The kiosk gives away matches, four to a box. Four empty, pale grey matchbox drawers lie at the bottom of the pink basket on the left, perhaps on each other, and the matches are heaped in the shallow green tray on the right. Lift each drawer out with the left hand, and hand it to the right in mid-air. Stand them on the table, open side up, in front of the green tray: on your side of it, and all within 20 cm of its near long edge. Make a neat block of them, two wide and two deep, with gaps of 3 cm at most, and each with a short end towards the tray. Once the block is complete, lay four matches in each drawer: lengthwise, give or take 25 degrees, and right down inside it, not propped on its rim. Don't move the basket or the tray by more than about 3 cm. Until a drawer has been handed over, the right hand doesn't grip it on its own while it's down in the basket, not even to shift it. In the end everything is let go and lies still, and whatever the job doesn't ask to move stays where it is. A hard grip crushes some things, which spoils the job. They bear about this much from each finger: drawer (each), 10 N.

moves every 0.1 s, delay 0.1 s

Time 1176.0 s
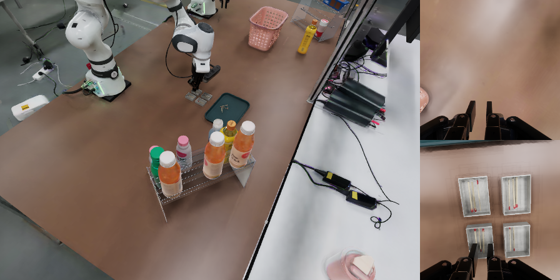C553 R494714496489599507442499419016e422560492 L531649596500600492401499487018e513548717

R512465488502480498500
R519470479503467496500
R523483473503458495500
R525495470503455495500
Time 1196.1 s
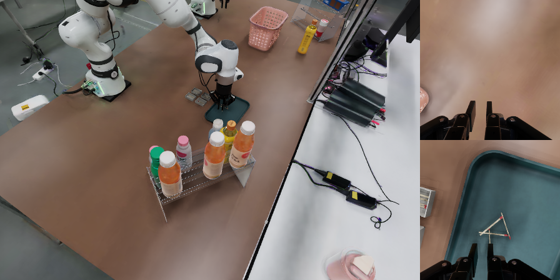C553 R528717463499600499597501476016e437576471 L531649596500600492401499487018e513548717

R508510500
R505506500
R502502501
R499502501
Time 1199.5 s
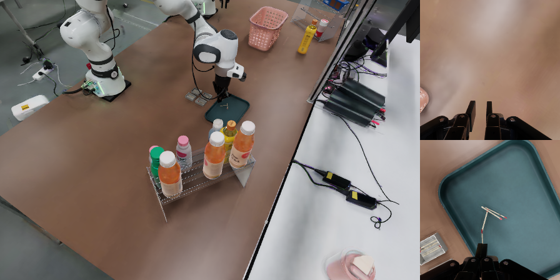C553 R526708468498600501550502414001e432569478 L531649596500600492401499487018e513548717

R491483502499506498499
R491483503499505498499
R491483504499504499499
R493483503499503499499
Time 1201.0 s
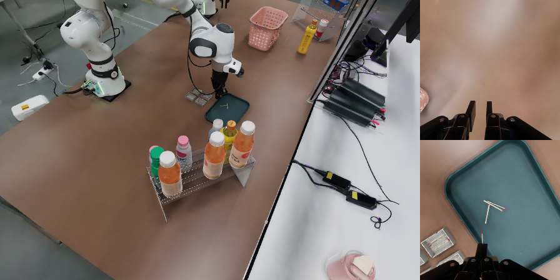C553 R523702468499600500545501411001e428565480 L531649596500600492401499487018e513548717

R504503500
R504501500
R505500500
R504499500
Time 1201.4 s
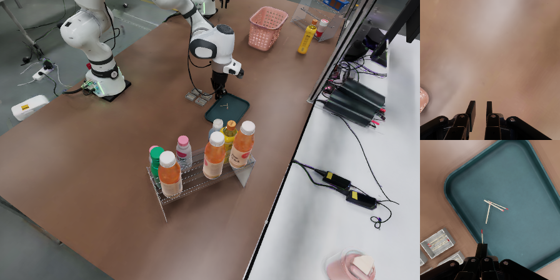C553 R523703468499600501545501411001e429566480 L531649596500600492401499487018e513548717

R502499500
hold
hold
hold
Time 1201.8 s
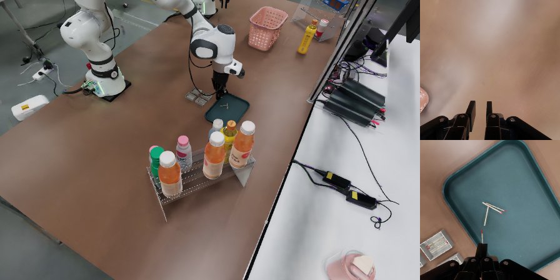C553 R524703468499600501545501411001e429566480 L531649596500600492401499487018e513548717

hold
R491500502500510501499
R482501504501520503499
R471501507501532504499
R462501509501539506499
R455499509500544507499
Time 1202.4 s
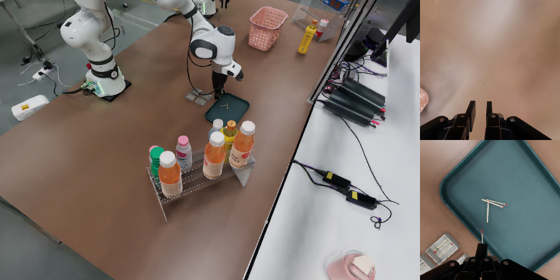C553 R521705470496600503526504403001e429566480 L531649596500600492401499487018e513548717

R451495509499546507499
R450492509498546507499
R449490509498545507499
R454496507498539506499
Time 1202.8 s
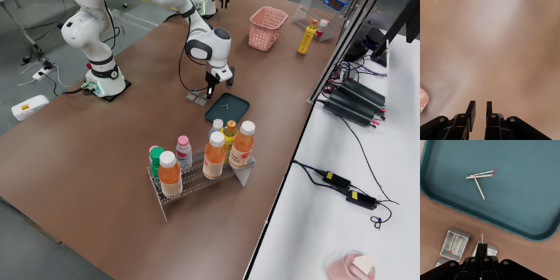C553 R511707473490599507480504402001e427564482 L531649596500600492401499487018e513548717

R460502505497532505499
R470510503498521503499
R480514501498512501499
R488513500499507499499
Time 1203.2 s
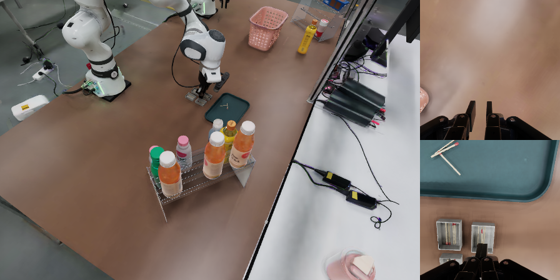C553 R502710475485599509453501412001e425563484 L531649596500600492401499487018e513548717

R493512499499505498499
R495511499499504498499
R496510499499503498499
R496508499499503498499
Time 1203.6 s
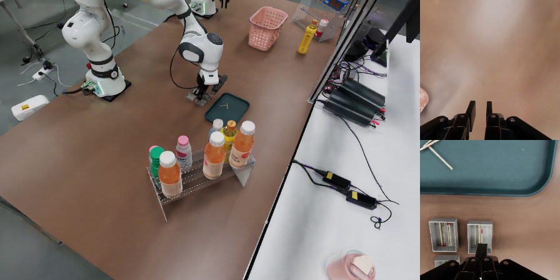C553 R500712475485598509451501413001e426563484 L531649596500600492401499487018e513548717

R496507499499503498499
R496505499499503498499
R496503499498503498499
R496502499498503498499
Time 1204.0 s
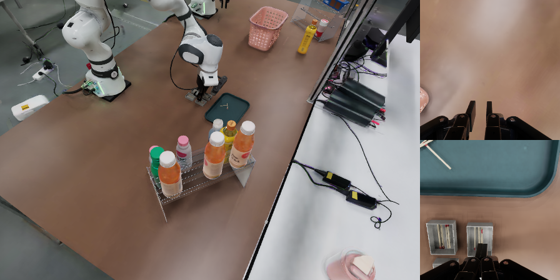C553 R500714475485599509450501413001e427564484 L531649596500600492401499487018e513548717

R496502499498503498499
R496501499
R496500499
R497498499
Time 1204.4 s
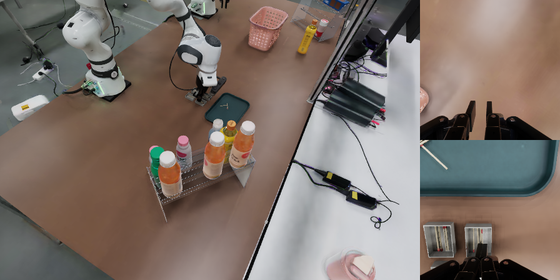C553 R500715475487599508448500414001e427564484 L531649596500600492401499487018e513548717

R499496499
R499496500
R499495500
R499496500
R499496500
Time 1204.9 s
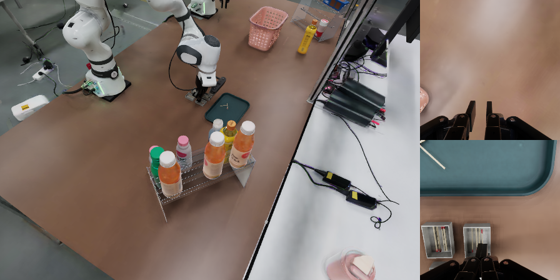C553 R500715475487599508448500415001e427564484 L531649596500600492401499487018e513548717

R498498500
R498499500
hold
hold
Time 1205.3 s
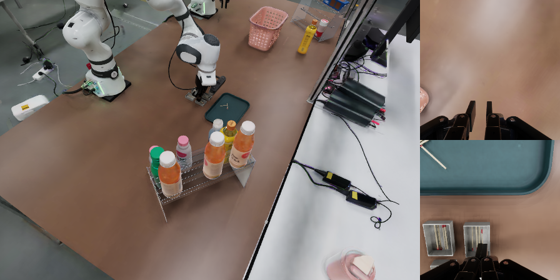C553 R499714475488599508448500415001e426563484 L531649596500600492401499487018e513548717

hold
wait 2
R501500500500499501515
R501500500500499501515
R501500500500499501515
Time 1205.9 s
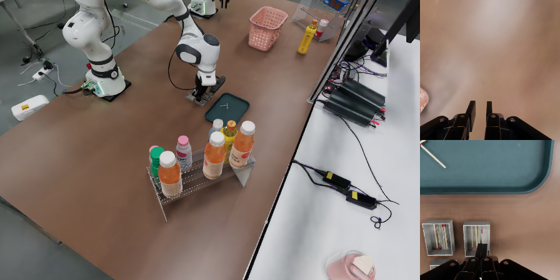C553 R499715475488599508448500415006e426563484 L531649596500600492401499487018e513548717

hold
hold
hold
R502500499
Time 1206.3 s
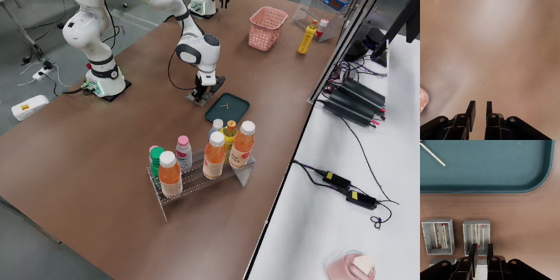C553 R499715475487599508448500415016e426563484 L531649596500600492401499487018e513548717

R502500499
R502500499
hold
hold
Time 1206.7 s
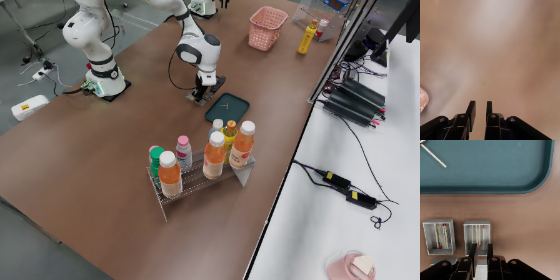C553 R499714475487599508448500415016e426563484 L531649596500600492401499487018e513548717

hold
R500502499
R500502499
R500502500
R503486499501498499500
R506469499501496499500
R525467497501483496500
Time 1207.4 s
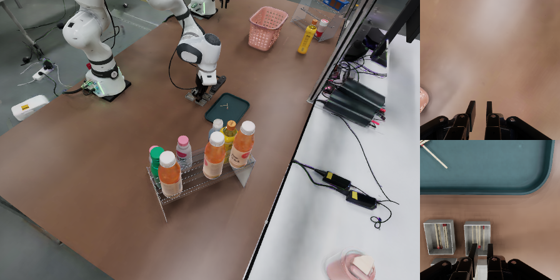C553 R500713475487599508449500414016e426563485 L531649596500600492401499487018e513548717

R543470496501470492500
R556482495501460491500
R562494494500456491500
R562506493500457492500
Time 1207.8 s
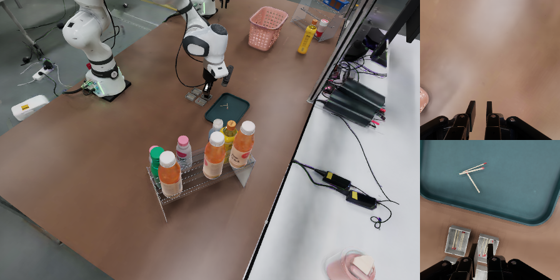C553 R512704474492600504478502402016e426563485 L531649596500600492401499487018e513548717

R562514493500460493500
R550525495500470495500
R539532496500479496500
R525534498501488497500
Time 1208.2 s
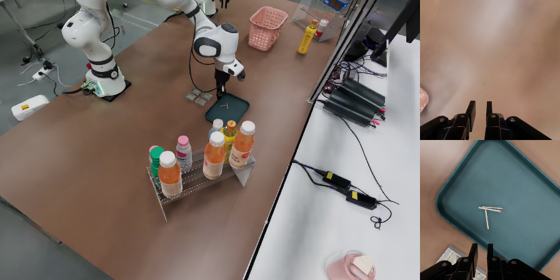C553 R526705471497600500517500401016e432568482 L531649596500600492401499487018e513548717

R516533500501494498500
R511525500502497498500
R509518500502498498500
R508512500502499497500
